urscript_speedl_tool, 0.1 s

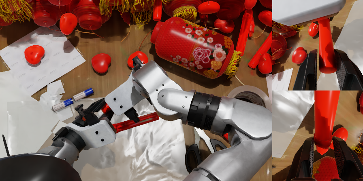R 4 703 259, -12 93 36, -62 -35 71, 25. L -62 696 200, 56 34 76, 49 60 -63, 20. Camera 751, -1 95 32, 100 1 0

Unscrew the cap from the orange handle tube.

speedl(in_tool([0.000, 0.000, 0.000, 0.00, 0.00, 0.00]), a=5) # right
rq_move(255) # right
speedl(in_tool([0.000, 0.000, 0.000, 0.00, 0.00, 0.00]), a=5) # left
rq_move(255) # left
